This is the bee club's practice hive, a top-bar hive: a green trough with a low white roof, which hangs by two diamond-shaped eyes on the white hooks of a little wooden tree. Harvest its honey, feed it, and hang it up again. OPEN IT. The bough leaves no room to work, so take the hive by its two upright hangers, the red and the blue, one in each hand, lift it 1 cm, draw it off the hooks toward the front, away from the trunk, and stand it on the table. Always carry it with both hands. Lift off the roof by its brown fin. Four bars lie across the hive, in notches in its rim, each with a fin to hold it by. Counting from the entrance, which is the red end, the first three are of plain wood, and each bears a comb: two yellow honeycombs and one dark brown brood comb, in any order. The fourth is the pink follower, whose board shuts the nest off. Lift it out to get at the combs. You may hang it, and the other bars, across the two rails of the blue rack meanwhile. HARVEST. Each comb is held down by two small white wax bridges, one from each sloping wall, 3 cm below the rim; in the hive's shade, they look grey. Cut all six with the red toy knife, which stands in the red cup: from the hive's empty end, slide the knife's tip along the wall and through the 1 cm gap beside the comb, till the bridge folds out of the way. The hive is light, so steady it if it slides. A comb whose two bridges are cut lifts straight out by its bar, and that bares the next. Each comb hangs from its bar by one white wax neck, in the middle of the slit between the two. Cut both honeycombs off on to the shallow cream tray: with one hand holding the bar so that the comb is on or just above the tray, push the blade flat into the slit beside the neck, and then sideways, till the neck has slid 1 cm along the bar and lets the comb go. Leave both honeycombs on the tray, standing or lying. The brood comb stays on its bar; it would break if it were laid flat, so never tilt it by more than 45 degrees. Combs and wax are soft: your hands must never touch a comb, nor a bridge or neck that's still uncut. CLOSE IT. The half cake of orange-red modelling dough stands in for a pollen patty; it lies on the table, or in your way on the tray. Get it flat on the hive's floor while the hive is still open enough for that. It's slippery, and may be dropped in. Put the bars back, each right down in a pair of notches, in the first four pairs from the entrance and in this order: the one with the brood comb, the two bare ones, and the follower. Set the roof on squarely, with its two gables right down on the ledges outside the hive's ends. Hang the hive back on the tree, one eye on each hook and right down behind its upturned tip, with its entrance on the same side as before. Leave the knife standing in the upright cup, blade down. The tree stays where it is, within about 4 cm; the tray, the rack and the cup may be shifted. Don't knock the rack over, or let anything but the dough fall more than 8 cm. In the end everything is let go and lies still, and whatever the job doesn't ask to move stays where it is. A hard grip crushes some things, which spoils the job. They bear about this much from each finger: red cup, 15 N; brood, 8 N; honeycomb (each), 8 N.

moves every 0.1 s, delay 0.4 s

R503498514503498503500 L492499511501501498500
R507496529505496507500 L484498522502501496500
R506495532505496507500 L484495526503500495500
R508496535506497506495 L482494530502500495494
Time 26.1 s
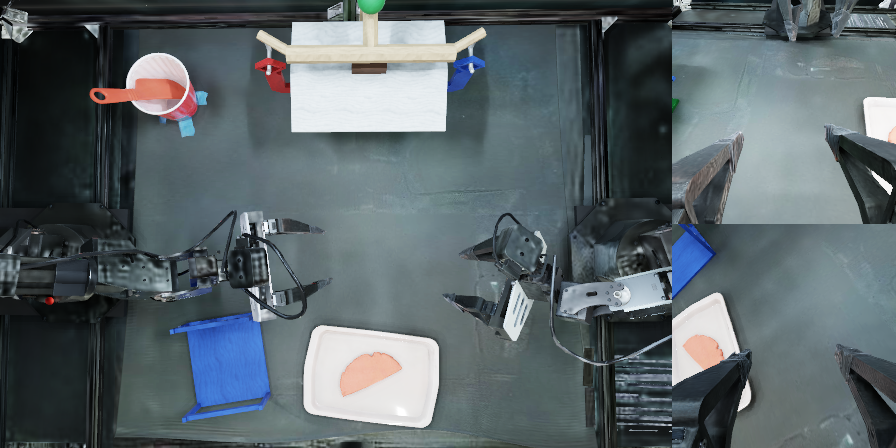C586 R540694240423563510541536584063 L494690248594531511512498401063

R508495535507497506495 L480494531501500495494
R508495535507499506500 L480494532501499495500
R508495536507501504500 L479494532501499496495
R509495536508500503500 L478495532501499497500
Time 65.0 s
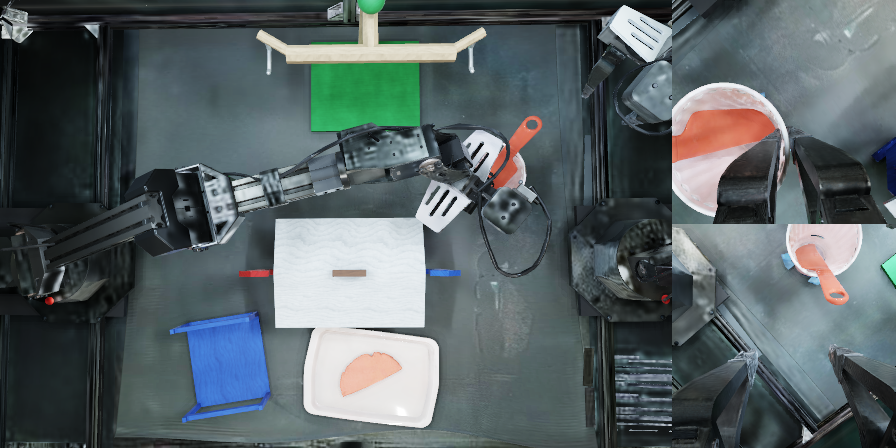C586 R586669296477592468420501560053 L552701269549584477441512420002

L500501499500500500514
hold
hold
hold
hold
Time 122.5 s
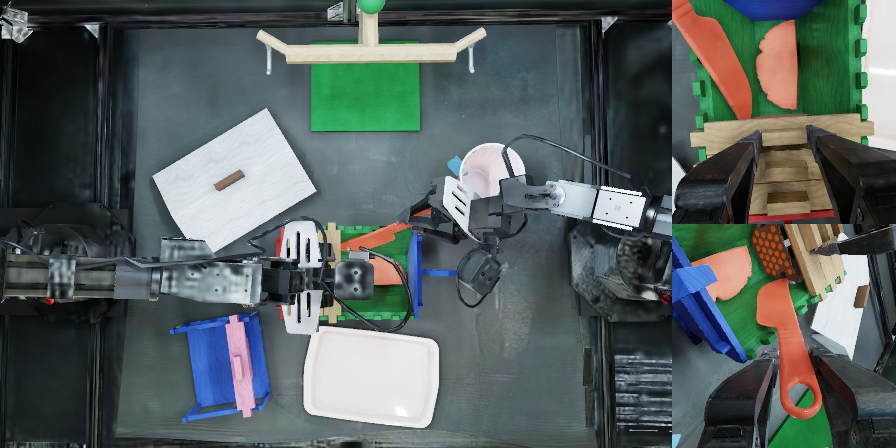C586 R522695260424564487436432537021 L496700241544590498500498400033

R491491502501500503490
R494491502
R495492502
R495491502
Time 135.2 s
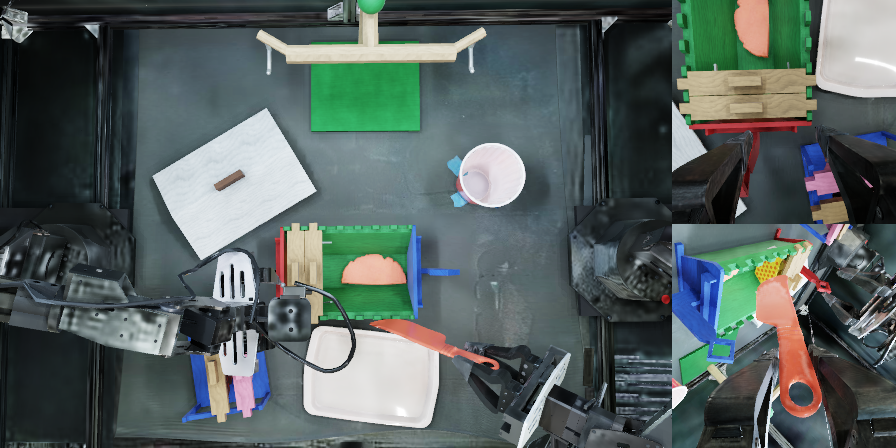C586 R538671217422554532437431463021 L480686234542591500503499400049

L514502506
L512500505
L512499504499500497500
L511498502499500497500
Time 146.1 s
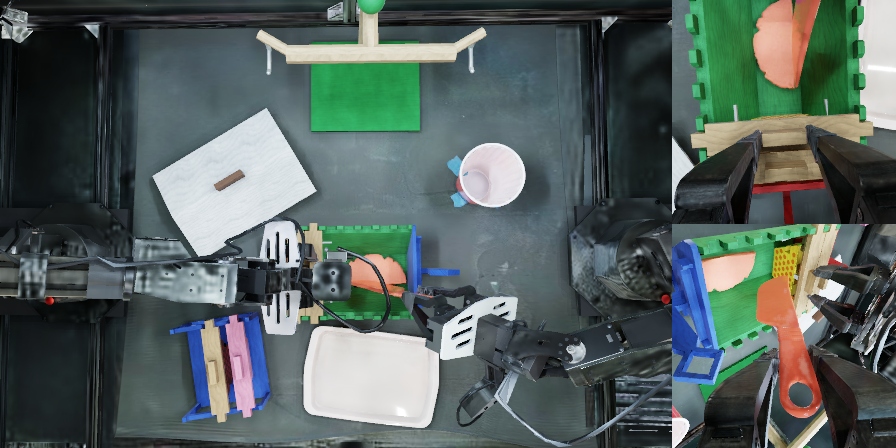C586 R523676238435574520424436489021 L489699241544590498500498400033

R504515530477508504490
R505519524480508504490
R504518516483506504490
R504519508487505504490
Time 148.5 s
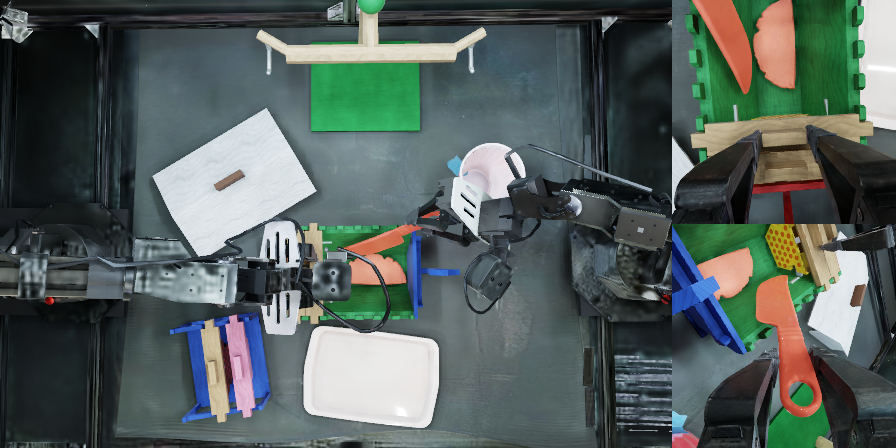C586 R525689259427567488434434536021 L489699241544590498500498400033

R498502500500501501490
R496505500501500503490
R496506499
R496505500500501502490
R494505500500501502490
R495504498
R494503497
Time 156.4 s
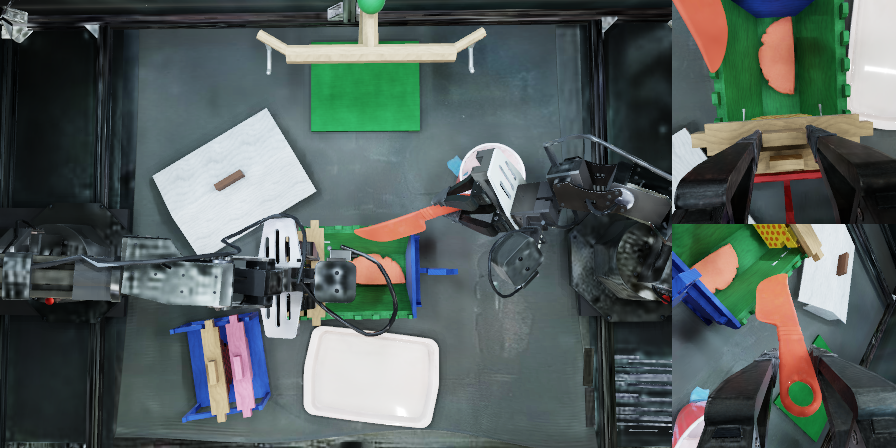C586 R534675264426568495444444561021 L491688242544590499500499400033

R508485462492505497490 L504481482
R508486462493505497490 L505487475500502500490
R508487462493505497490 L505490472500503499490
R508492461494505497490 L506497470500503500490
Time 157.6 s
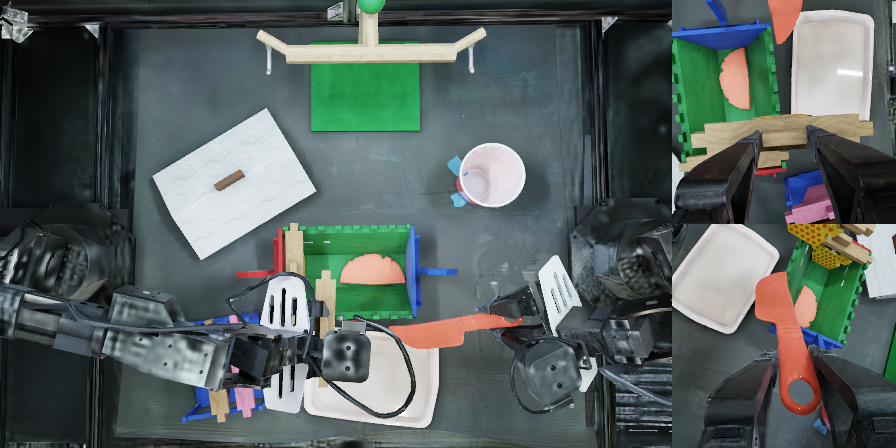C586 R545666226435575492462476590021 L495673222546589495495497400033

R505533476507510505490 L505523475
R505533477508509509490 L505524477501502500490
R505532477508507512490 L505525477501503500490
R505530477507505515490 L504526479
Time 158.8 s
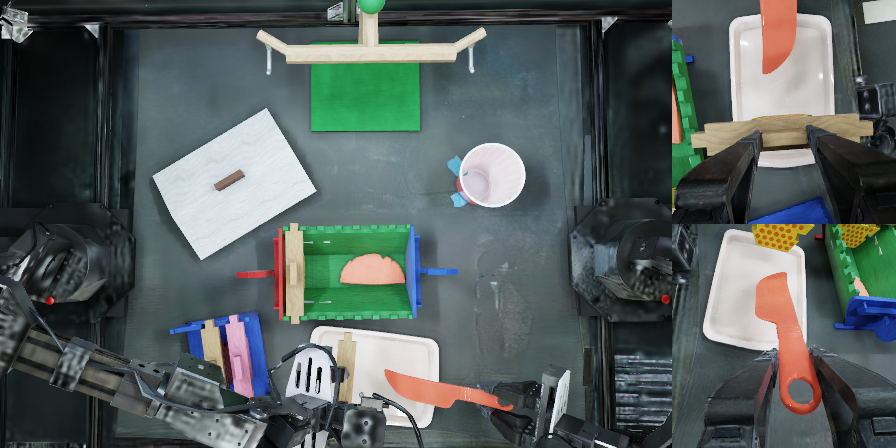C586 R549696196417553518504474596021 L501691200548588492489497401033

R493507498494498512490 L496518500
R493506500494499511490 L496517501
R495503502497499508490 L496514501
R495502504498499507490 L496513501
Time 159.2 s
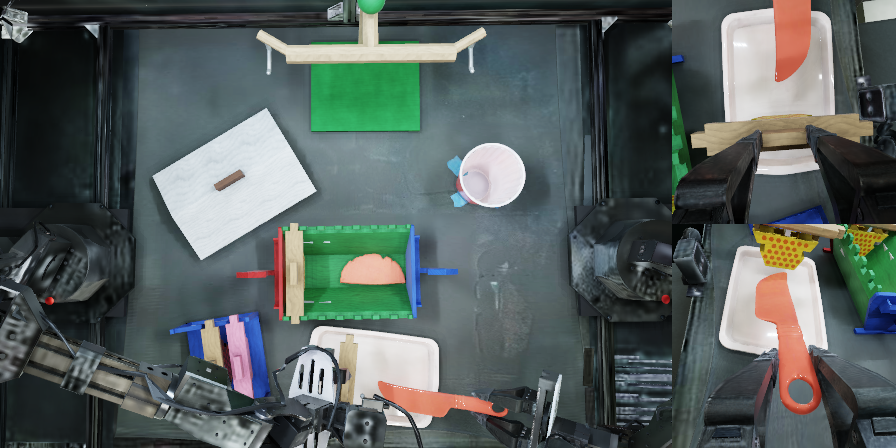C586 R548702192410542515508480598021 L502696198548587492489497401033

R494502505497499507490 L495514501
R493502506496499507490 L495514501
R493502505495499507490 L495514501
R494502505496499506490 L495513501
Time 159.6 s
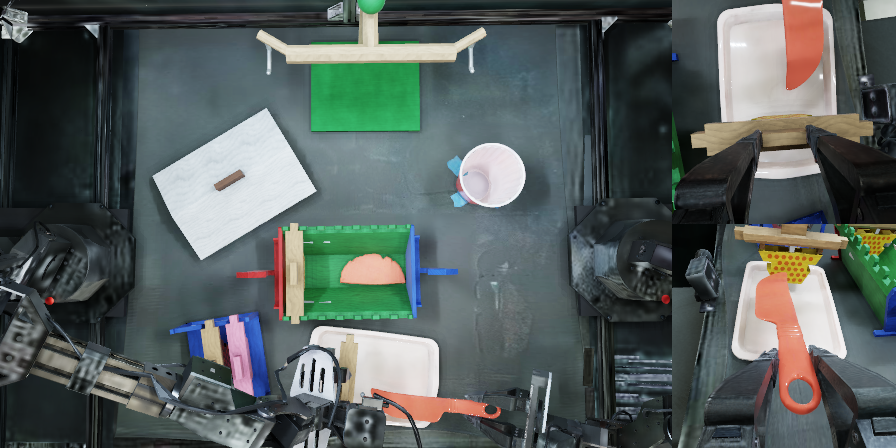C586 R546705190406533512509491599021 L502699198548587492489497401033

R497500505499499504490 L496511500
R499498505501498503490 L495510501
R500497505 L495509501
R500498505 L495508501
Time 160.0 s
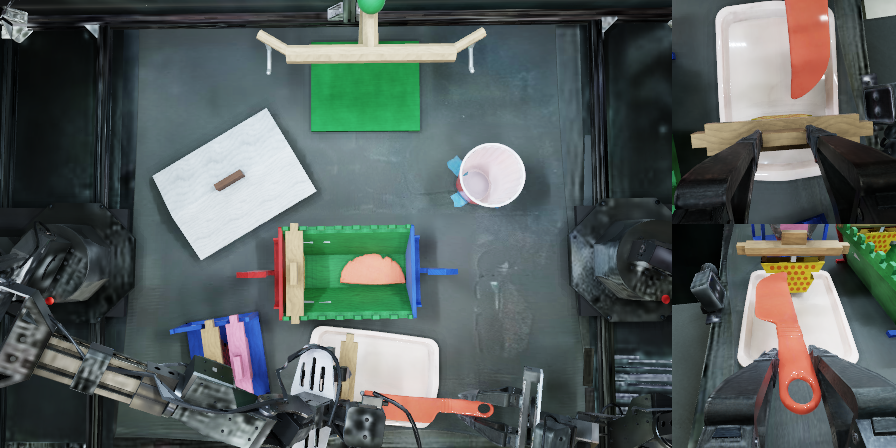C586 R544706190404528510510500599021 L502700198548587492489497401033

R500497505 L495509502
R500498506 L497506501
R500498504 L498504500
R500498502 L498502500
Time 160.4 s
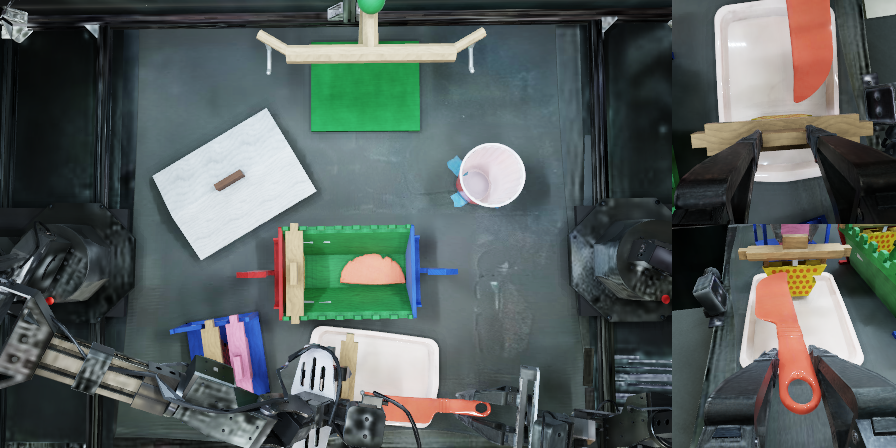C586 R543707190404526509509501600021 L502701198548587492489498401033

R500498501
hold
R500498500
hold
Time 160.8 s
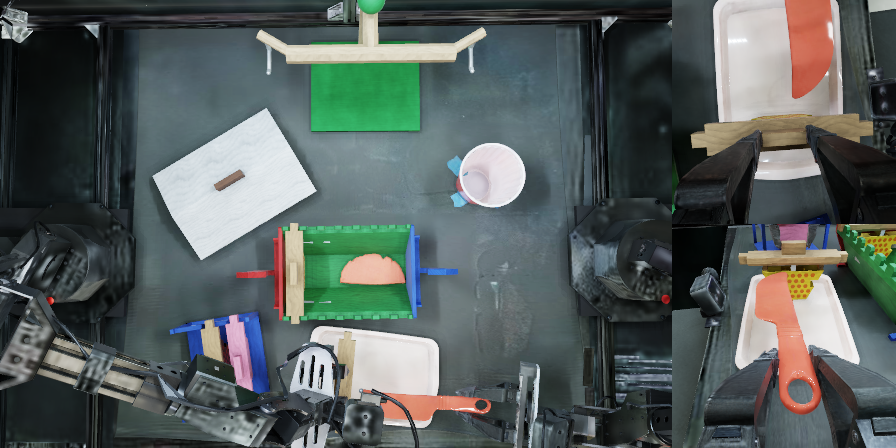C586 R543707191404525509509499600021 L501703198547588493489498401033

hold
hold
hold
R497501501
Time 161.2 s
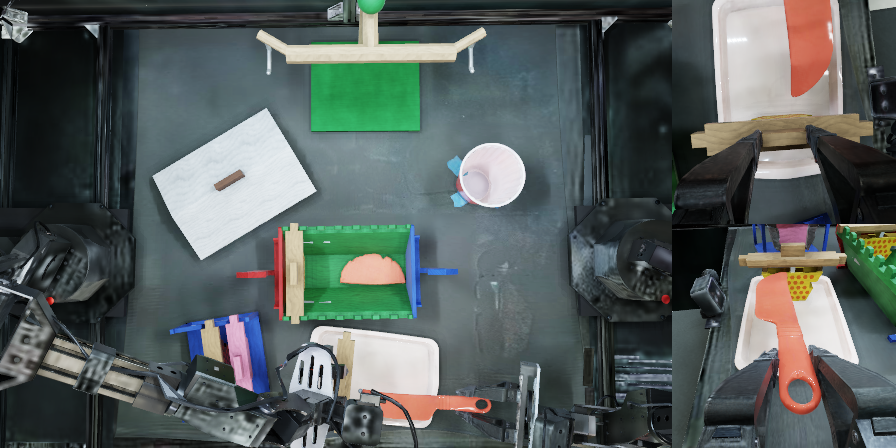C586 R543706191404525508508499600021 L501703198547588493489498401033

R495503501
R494503501
R494505501
R493507501
R493507500
R496506500
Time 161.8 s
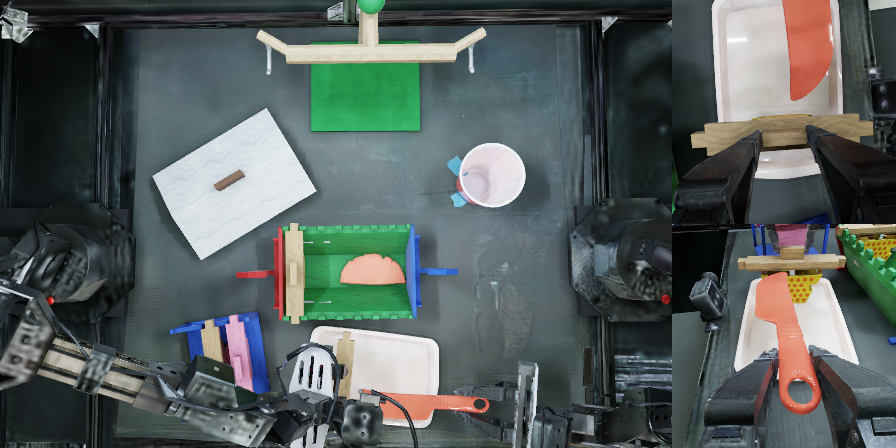C586 R542706191403524508509500600021 L501703198547588493488498401033

R498504498
R499503497
R499503497
R499503498
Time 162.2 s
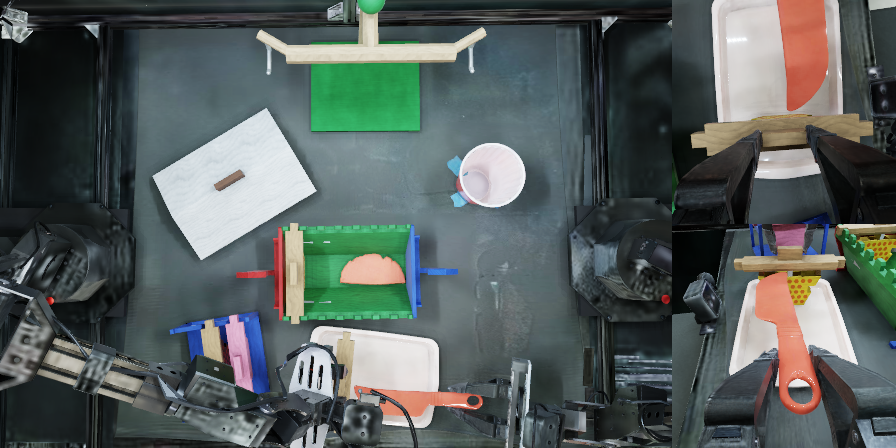C586 R540707192403525509509500600021 L501703198547588493489498401033

R499503497
R499502498
hold
hold
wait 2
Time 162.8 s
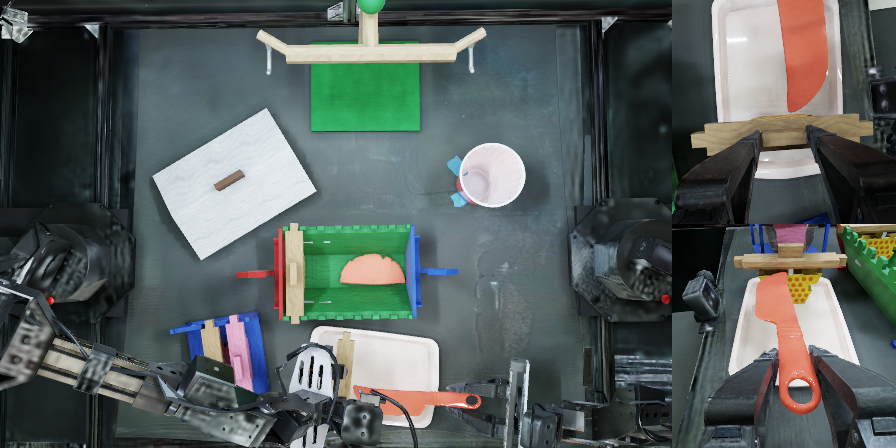C586 R540707192403525508508499600021 L501703198547588493489498401033

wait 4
R498500502
R495500503
R495500504
R494500502
R494500502
R495500501
R494500500
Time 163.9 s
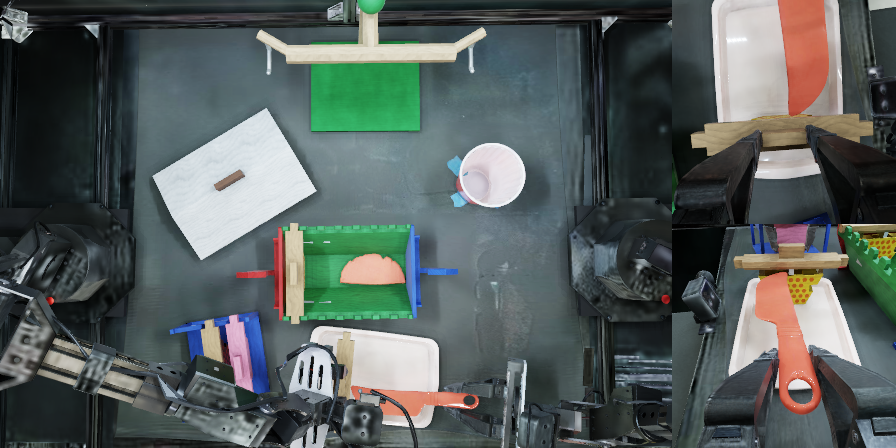C586 R539708192404525509509499600021 L501703198547588493489498401033

R493500498
R495500499
R497500499
hold
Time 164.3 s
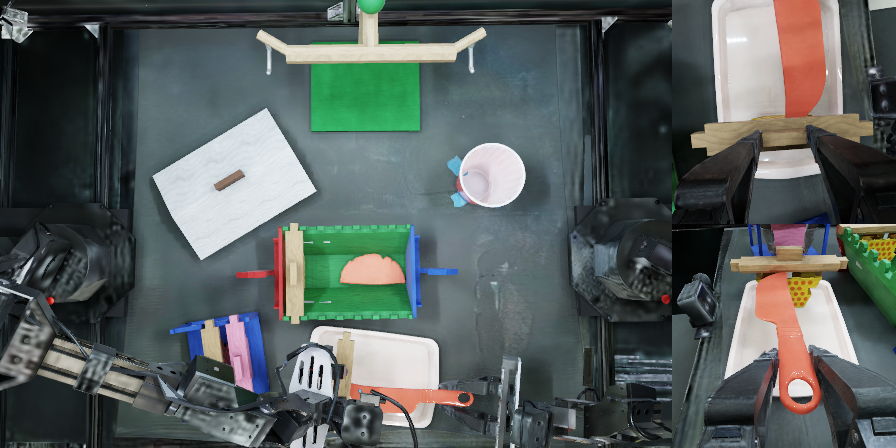C586 R537708193404525508509499600021 L501703198547588493489498401033

hold
hold
hold
hold
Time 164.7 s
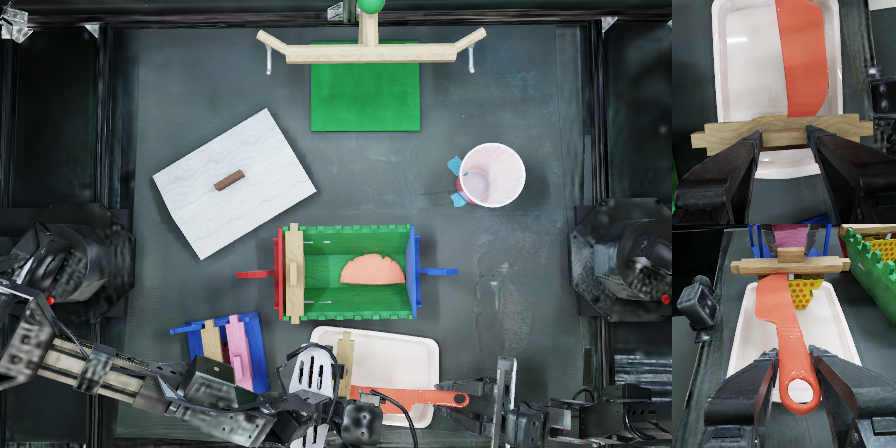C586 R535708193404525509509500600021 L501703198547588493489498401033

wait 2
R500500504
R500500508
R501500512
R501500515
R501499515
R501499517
R501499515
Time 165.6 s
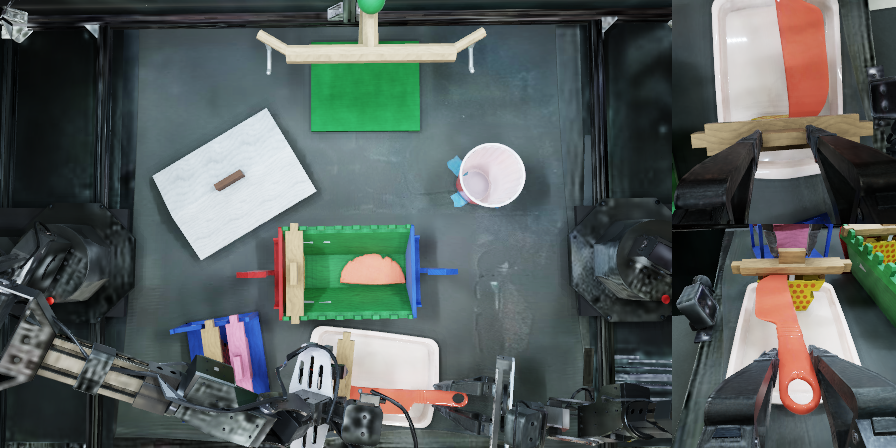C586 R535708193403525508508499600021 L501703198547588493489498401033

R501499510
R501500507
R501499506
R509499503
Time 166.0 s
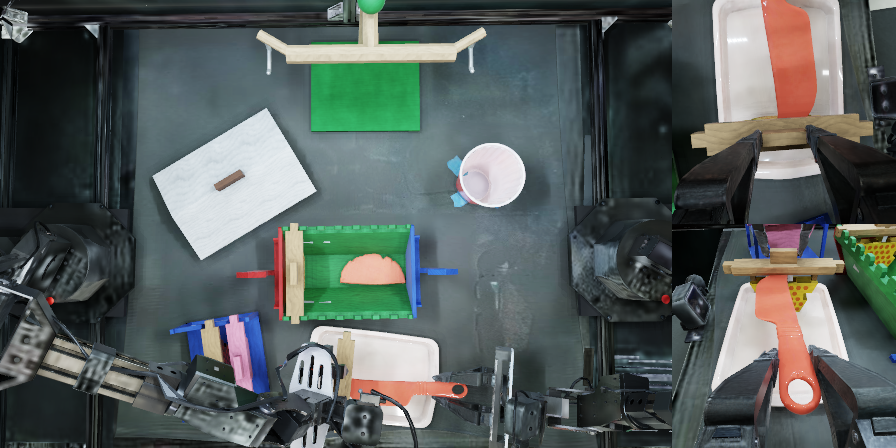C586 R535708197403525507507499600021 L501703198547588493489498401033

R518499501
R525496497499502499490 L500500498
R528493494499501498490 L499500498
R523486494499501496490 L500497497
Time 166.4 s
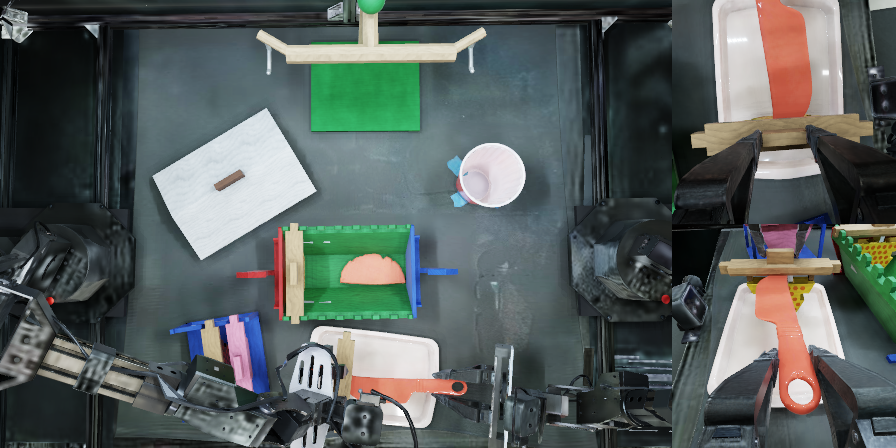C586 R535708197403525507507499600021 L501703199547588493489498401033

R517482494500500495490 L500495499
R513482496500500494490 L500493500
R510485495499500495490 L502491500
R508488494498500496490 L503491499
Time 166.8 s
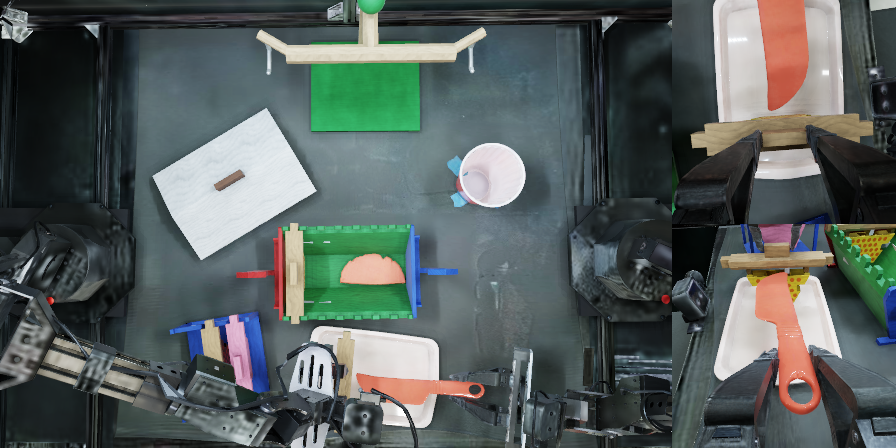C586 R543706196404527509510500600021 L501703198547588493489498401033

R507489493498500497490 L503492499
R505492492 L503492499
R503495493 L502491501
R502498494 L502489499
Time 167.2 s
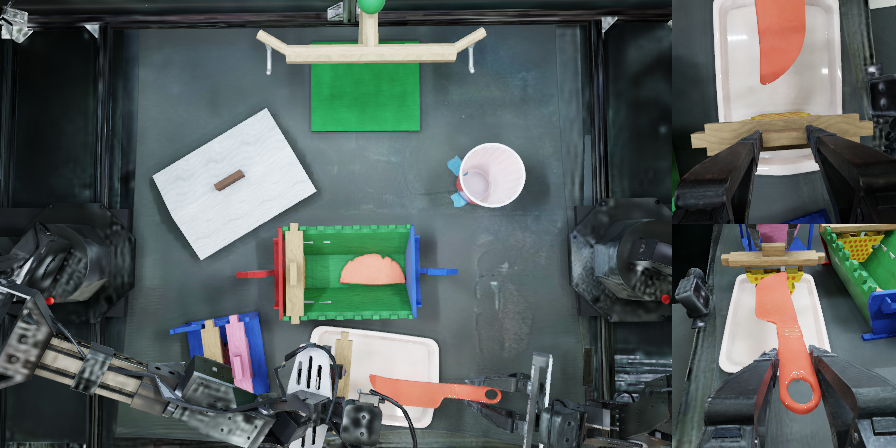C586 R546700196406533511511498599021 L500702198546589493489498401033

R502498494 L503488499
R502499494 L503488499
R502499494 L503490500
R501499495 L503493500
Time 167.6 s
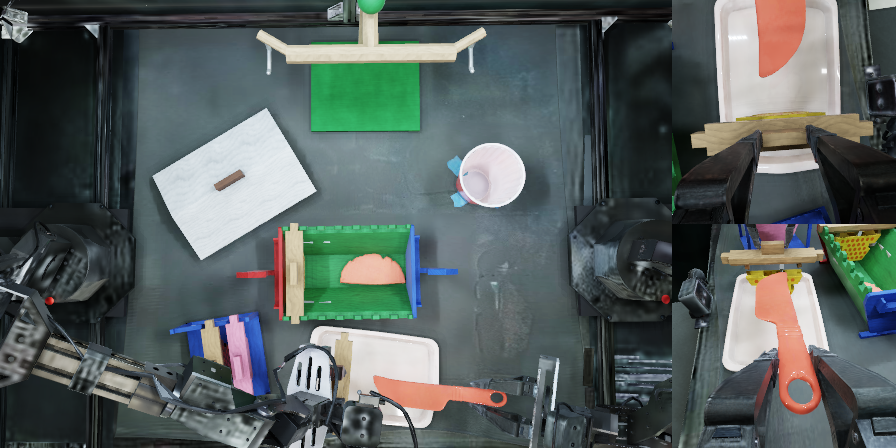C586 R547699196407534512512499599021 L500701198546589493489498401033

R501499497 L502495500
L502497500
L503495500
L503496500
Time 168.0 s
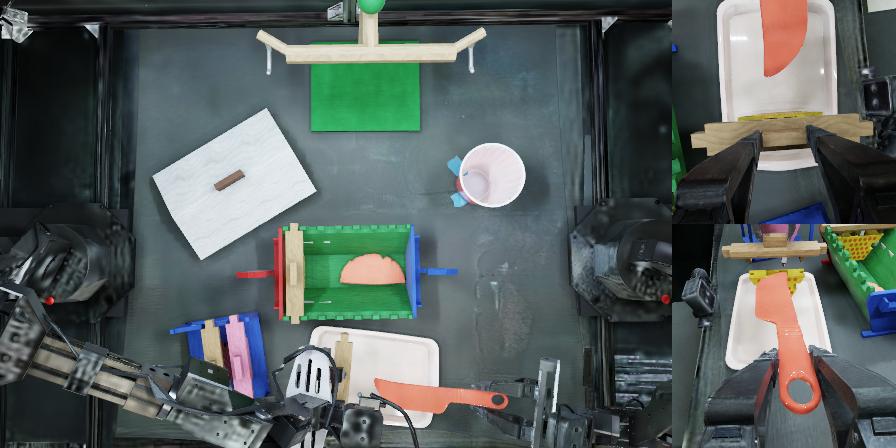C586 R548699195407534511511499599021 L500698198546589493489498401033

L502497501
L501498500
hold
hold
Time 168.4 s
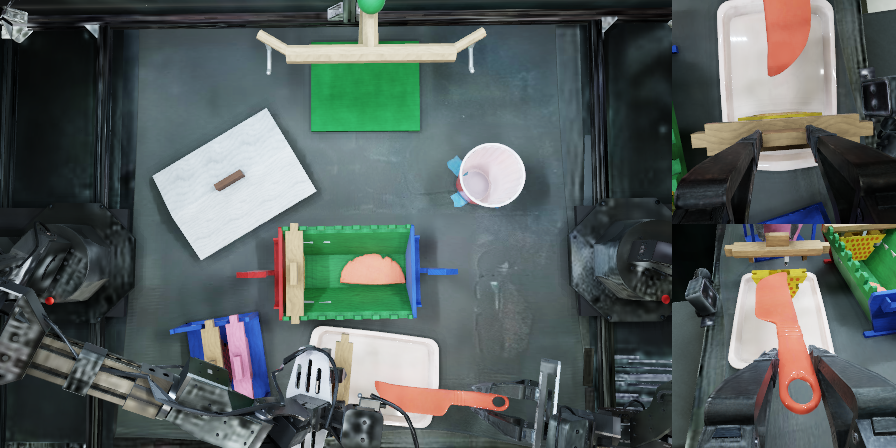C586 R548698194407535510511499599021 L500698198546588493489498401033

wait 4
R498497503507497498490 L497494501
R495493506514494495490 L493488499
R493492509518493493490 L490484499499499500490
R492492511518494493490 L488483497
R492491510518494493490 L483487496500498501490
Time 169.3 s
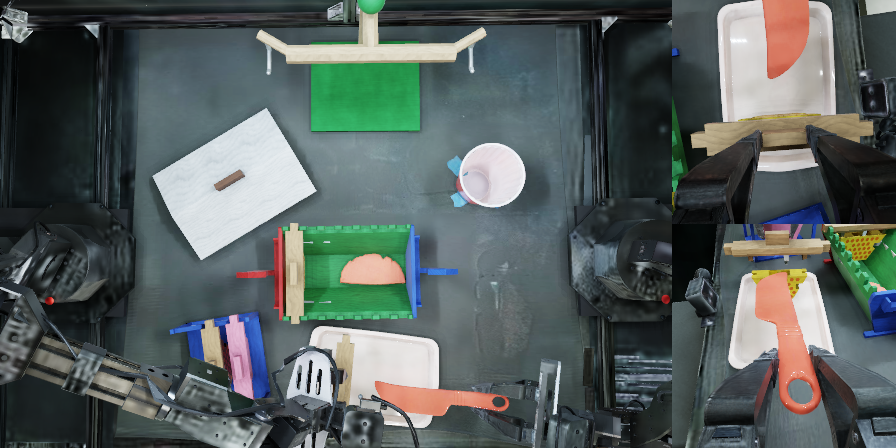C586 R548698194407535510509496600021 L500697198547588493489498401033

R492490510517494493490 L477491496500497501490
R492491510517494493490 L472494496500497501490
R492491510517494494490 L470496497501497502490
R492491509517493494490 L470498499501497502490
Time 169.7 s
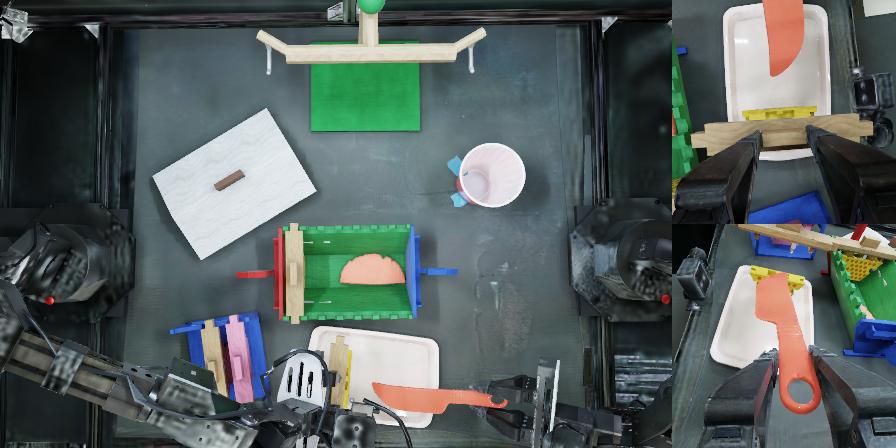C586 R546694197409539510497471596021 L497690198547588493490498401033

R492490509517493493490 L469499498501497502490
R491490509517494493490 L470499498501497502490
R491490509517494494490 L470500498502497502490
R491490509517494494490 L470501499502497502490
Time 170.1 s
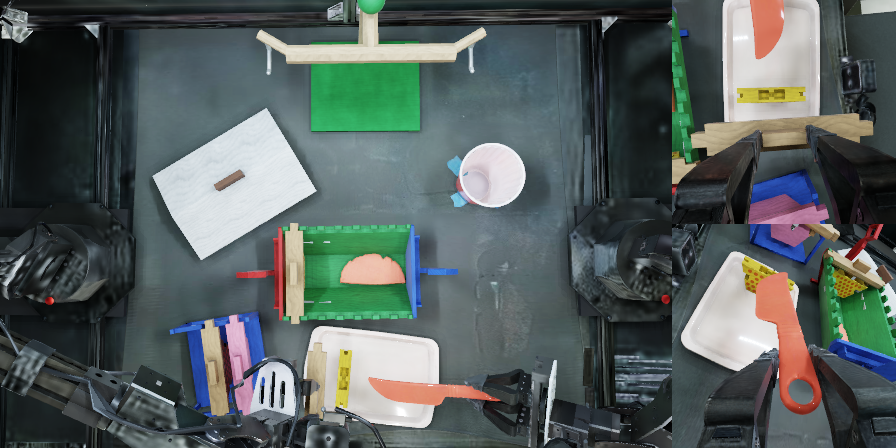C586 R544691200411544511485449585021 L489685196548588494494497400033

R492490509517494493490 L470500499502497502490
R491490509516494493490 L470499499502497502490
R491490509516494494490 L470500499502497503490
R491490509517494494490 L470502500502497503490
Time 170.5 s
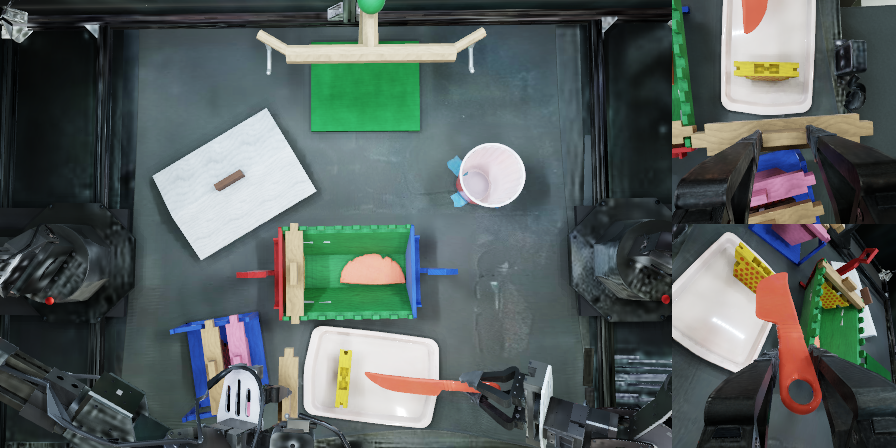C586 R542687203413548514473431567021 L479682195548587495498496400033

R491490509517494494490 L470503501502496502490
R491489509517494494490 L470505502502496502490
R491489509517494494490 L470507503503497502490
R491490509517494494490 L471509504503497502490
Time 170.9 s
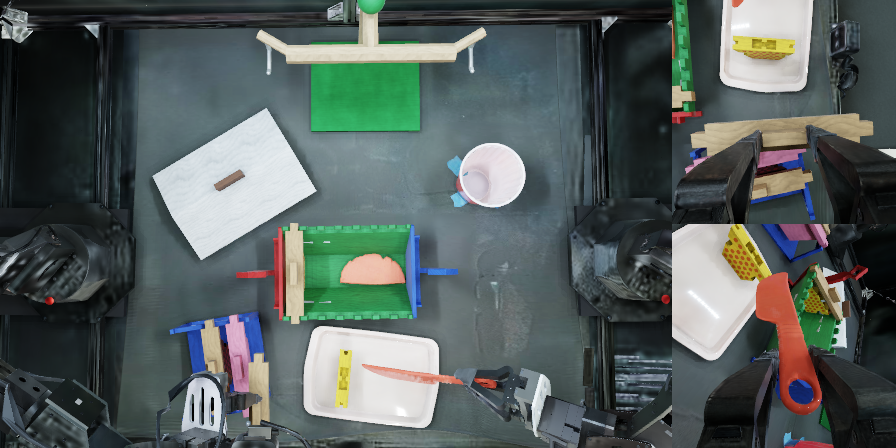C586 R540684206416551517461420545021 L470678194548588497501496400033

R491489510517494494490 L472511506503497503490
R491489510517494494490 L473515510503497503490
R491489509517494494490 L475520513503497502490
R491489509517494494490 L476524514503497502490
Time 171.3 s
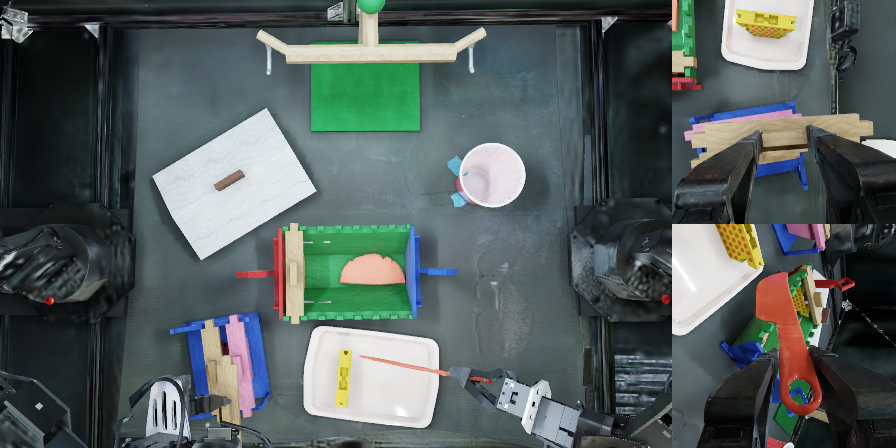C586 R537680209418552522452415520021 L460676194548588498506495400033

R491488509517494494490 L477524514503498502490
R493492506510497496490 L484520510503499502490
R494493506508498497490 L488520508503499502490
R494493506510497497490 L489523508504499502490
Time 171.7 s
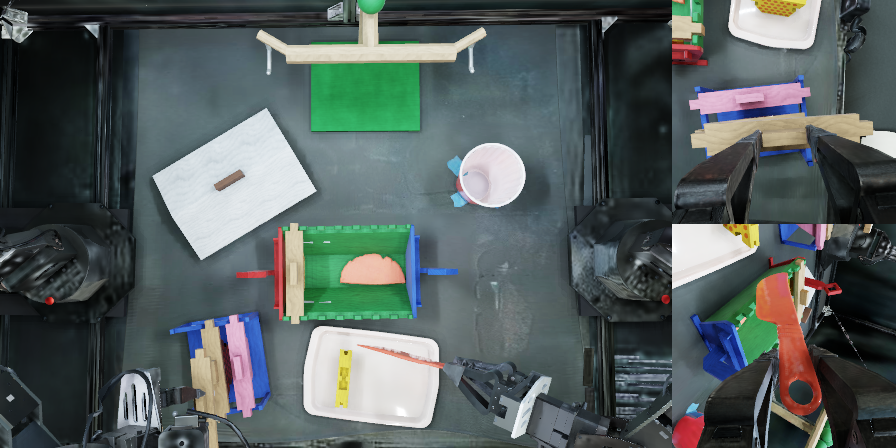C586 R535677212419553526445417498021 L452678197547588500509495401033

R493493506510496497490 L489523508504499502490
R494495504506498498490 L492519507504499502490
R495495504505499499490 L494518506503499502490
R495496504505499498490 L494518506503499502490
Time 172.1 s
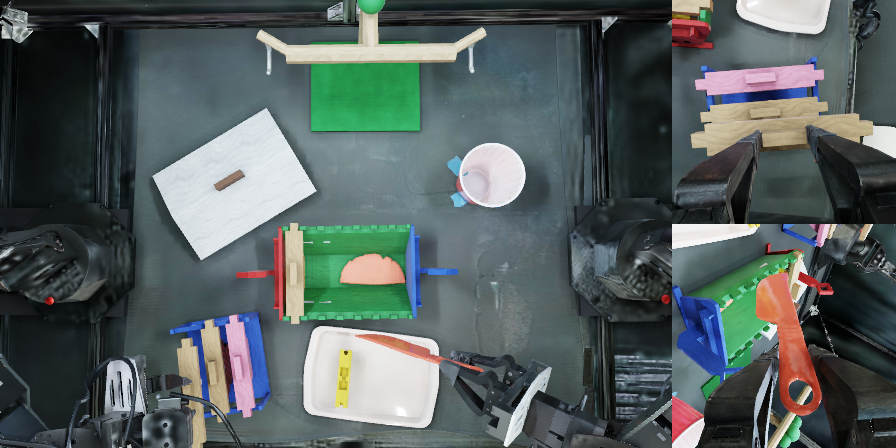C586 R534674214421552531441423478021 L447682200547588500512494401033

R495496504505498498490 L493518506504499502490
R494496504505498498490 L492518506504499502490
R494495504505499499490 L493518506504500502490
R495496503505499499490 L493518507503500502490
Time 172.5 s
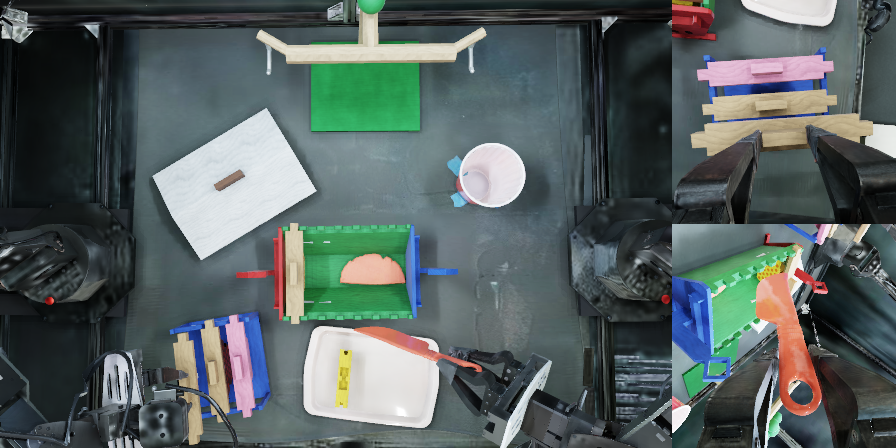C586 R533672215421552533439427469021 L445685201547588501512494401033

R496497503503499499490 L495516506503500502490
R496499502 L496513504503500502490
R496499501 L497512504504500502490
R496499501 L498511503504499502490
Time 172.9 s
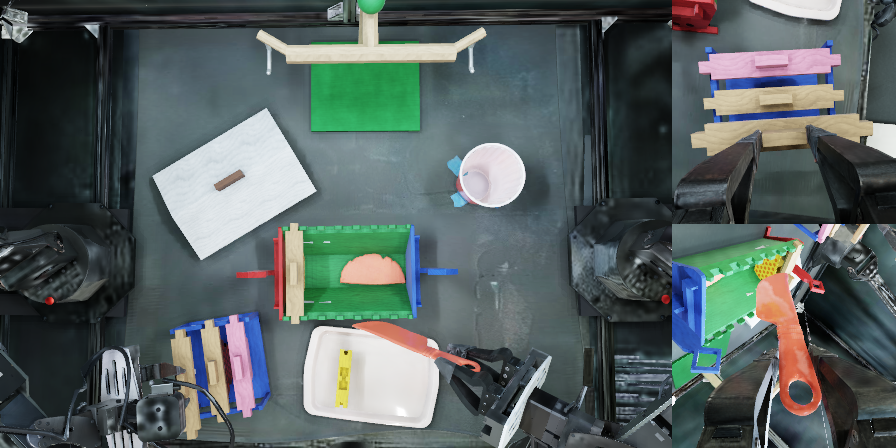C586 R532671216421551534439430463021 L443687202547588501513494401033

R497500501 L497512503504499502490
R497499501 L497511503504500502490
R497500501 L497509503503500502490
R498500500 L499506502
